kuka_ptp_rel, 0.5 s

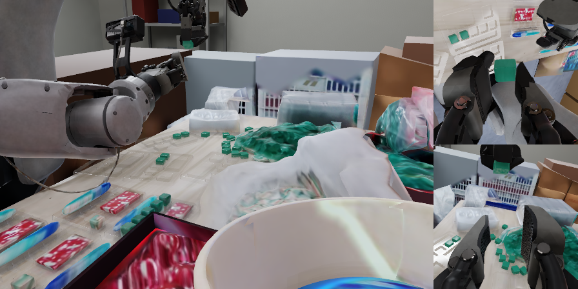R joints -62 -59 35 -90 -80 -33 -35, 322 85 250, 6 97 23, 97 -11 21, 30. L joints 107 53 -90 -125 -76 -10 -27, 319 181 293, 9 -54 -84, -2 -84 54, 18. Camera 627 -610 352, -28 90 -34, 96 30 -1

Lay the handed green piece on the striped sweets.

R: PTP_REL {A1 1.49, A2 -4.40, A3 -1.71, A4 6.92, A5 -4.73, A6 1.86, A7 -10.37}
R: GRIP(31.0)
L: PTP_REL {A1 6.97, A2 -5.45, A3 -1.80, A4 2.27, A5 7.70, A6 -10.65, A7 3.32}
L: GRIP(0.0)
